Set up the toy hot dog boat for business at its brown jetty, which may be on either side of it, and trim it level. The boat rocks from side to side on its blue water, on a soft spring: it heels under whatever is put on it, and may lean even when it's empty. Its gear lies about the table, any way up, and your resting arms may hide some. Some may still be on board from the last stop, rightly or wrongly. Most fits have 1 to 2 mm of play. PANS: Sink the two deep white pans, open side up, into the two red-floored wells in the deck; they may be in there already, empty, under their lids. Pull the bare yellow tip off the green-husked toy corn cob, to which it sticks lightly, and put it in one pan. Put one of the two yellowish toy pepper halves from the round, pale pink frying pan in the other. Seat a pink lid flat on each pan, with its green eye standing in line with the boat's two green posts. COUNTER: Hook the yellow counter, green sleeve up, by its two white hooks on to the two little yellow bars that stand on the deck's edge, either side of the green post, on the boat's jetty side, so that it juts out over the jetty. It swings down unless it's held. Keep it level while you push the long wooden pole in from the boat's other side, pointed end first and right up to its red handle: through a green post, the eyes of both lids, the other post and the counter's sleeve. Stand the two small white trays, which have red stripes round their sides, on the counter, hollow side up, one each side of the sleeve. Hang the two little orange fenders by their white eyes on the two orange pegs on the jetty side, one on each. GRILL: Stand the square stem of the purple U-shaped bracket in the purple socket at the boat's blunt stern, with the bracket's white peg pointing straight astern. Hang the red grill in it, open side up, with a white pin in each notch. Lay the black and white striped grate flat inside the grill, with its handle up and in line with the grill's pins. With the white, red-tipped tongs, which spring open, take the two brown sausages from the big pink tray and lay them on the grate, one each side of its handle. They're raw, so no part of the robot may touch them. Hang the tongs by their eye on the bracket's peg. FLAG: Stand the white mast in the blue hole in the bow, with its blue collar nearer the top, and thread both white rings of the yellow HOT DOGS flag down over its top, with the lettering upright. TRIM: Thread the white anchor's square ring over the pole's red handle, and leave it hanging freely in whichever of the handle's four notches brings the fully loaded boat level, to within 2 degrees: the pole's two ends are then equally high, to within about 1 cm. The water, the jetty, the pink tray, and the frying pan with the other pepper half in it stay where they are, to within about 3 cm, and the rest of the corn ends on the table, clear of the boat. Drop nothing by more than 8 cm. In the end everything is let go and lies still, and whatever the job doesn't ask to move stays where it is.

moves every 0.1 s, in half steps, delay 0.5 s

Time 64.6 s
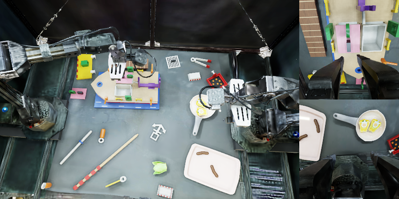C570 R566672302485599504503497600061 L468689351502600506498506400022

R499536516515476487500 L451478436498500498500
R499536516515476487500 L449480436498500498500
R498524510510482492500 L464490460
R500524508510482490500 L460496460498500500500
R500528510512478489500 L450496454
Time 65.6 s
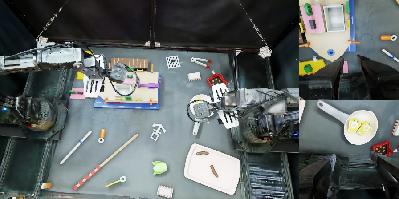C570 R564684308498598518475482595061 L454675327509599505496505400022

R502520508508482490500 L454508466
R502520506508482490500 L451512472498500504500
R502522508510478490500 L440516469496498504500
R500526510511474487500 L428514461496500502500
R502518506510482492500 L451516474
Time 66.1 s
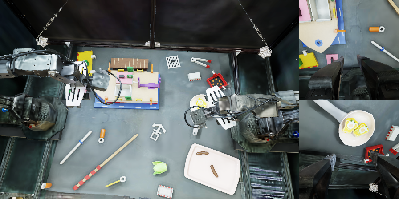C570 R563690311502597525461477589061 L443671317513599503495503400022

R502524508509478488500 L477516489498500506500
R501530512513468483500 L494518500500498508500
R501536514515462481500 L500514504500496506500
R501536512515462481500 L504510504500496506500
R501534512515462479500 L504510504500496506500
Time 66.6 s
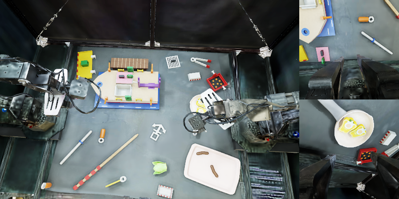C570 R563694313505595532447476581061 L431669309517598500493501400022

R501532512513460479500 L504512506500496506500
R497528514513462481500 L504512504500496506500
R493526516513466485500 L504512504500496506500
R497526516510474490500 L504512506500496506500
R503526514506482492500 L504512506500496506500
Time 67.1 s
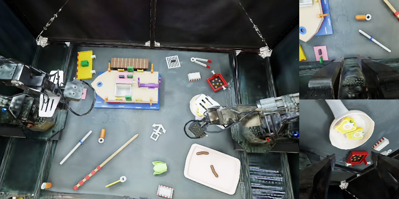C570 R562700316507591541427477565061 L429669308518598499492500400022

R507524512504490494500 L504510504
R507520514504492494500 L502506502
R509516514504494496500 L502504500
R509514512502496496500
R508512510502496496500
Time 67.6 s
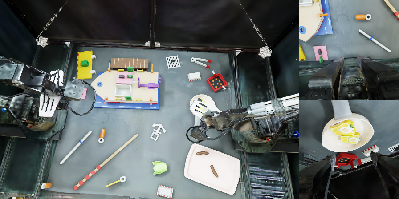C570 R560706319506587549412481544061 L429669309518598499493500400022

R510512510502496496500
R508512510502496496500
R508508508
R510504508
R510502506
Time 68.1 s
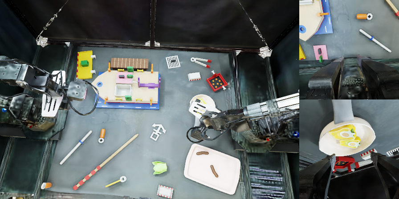C570 R560710321506586551410482540061 L429670309516599499494500400022

R508502504
R510502504
R508500504
R508500504
R504498502
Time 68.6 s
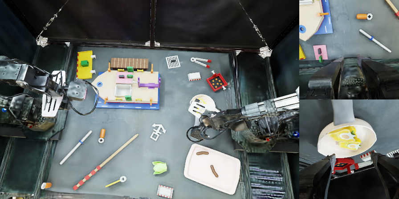C570 R560712322506586551410483539061 L429670309516599499494500400022

hold
hold
hold
hold
hold
hold
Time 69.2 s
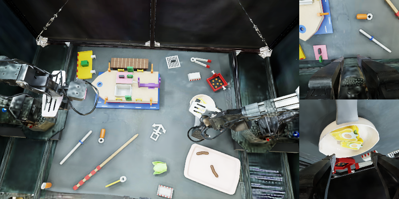C570 R561712322506586551409484538061 L429670309516599499495500400022

R502510510502504500500
R505518520502508502500
R507530526502508500500
R507534526
R505526518
R505524514
R502522510
R502522510
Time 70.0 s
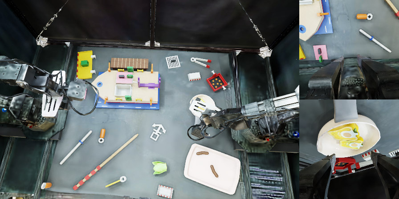C570 R562714324507585552410483540061 L429670309516599499495500400023

R502518508
R504518508
R502512506
R502514506
R502514506
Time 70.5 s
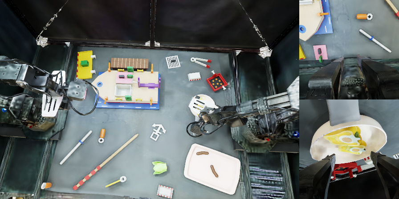C570 R562718328508585552410483541061 L429670309516599499495500400023

R504514506
R504510504
R502508500
R504506500
R502506498
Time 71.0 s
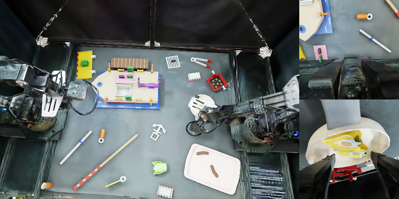C570 R562721329507585552410483541061 L429670309516599499495500400023

R502504500
R502504500
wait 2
R500502500500500500474
R500500500500500500474
R502500500500500500485
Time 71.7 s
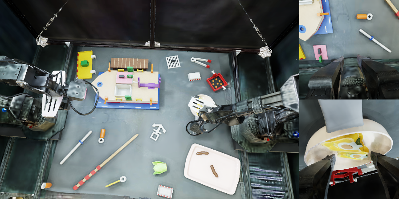C570 R563722330508585552410483541061 L429670309516599499495500400023

R502500500500500500488
R502500498500500500489
R500500500500500500489
hold
hold
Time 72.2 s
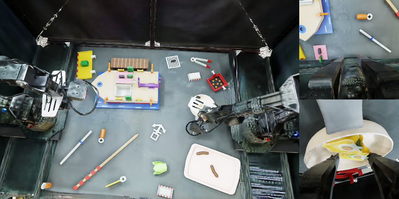C570 R563722330508585552410483541048 L429670309516599499495500400023

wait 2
R496474500
R490446498500500504490
R480436501
R470440501500498506490
R454444504500494504490
R438444507500492502490
R416428510500492502490
R400412511502490504490
R396404509500488504490
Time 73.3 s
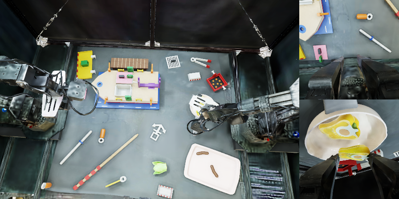C570 R563716330508585552410483541047 L429670309516599499495500400023

R396398507498486504490
R390402507498484504490
R384408507498482504490
R392430507498484504490
R400446509500486504490
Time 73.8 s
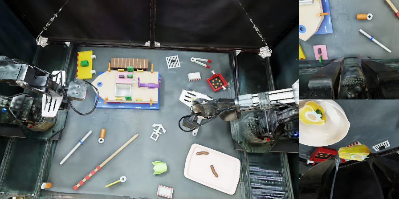C570 R548702332505585553408484534047 L429670309516599499495500400023

R408456508500486504490
R432466507500490504490
R432466507500490504490
R422466508500488504490
R412462510502486506490
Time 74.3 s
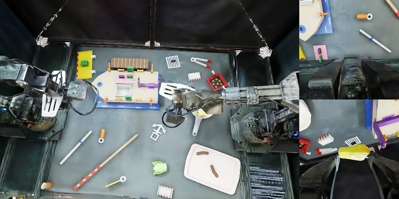C570 R526685333499585552404485523047 L429670309516599499495500400023

R432468507500490506490
R432468507500488506490
R422468510502486506490
R410468510502484506490
R432470507502488506490
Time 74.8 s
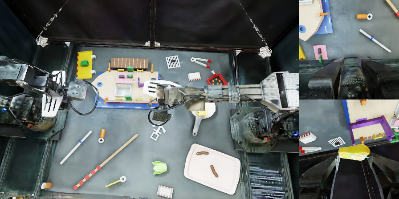C570 R511681335495585552402486514047 L429670309516599499495500400023

R434484509502486506490
R426494509502484506490
R414500510502482508490
R434492509502486508490
R442502507502486508490
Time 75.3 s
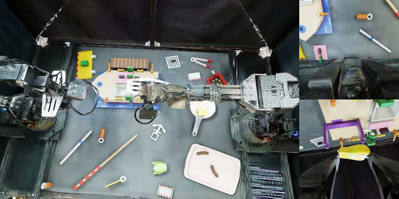C570 R496679336490585551401486504047 L429670309516599499495500400023

R442514507502486506490
R440522509504486506490
R450512508504490506490
R462508506502492508490
R472502505502494508490
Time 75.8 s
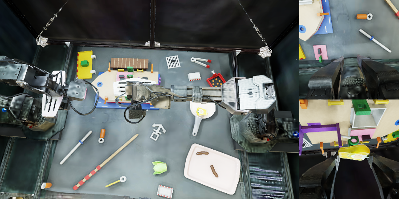C570 R482684338485585551401487493047 L429670309516599499495500400023

R478498507502494508490
R482496505502496508490
R484492507502498506490
R488494505
R488490505502498506490
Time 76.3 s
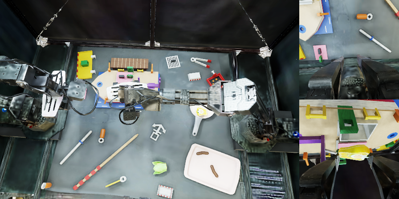C570 R474694339482585550402488485047 L429670309516599499495500400023

R486484505502498508490
R486484505502498508490
R490488504502498506490
R492486504
R494482504
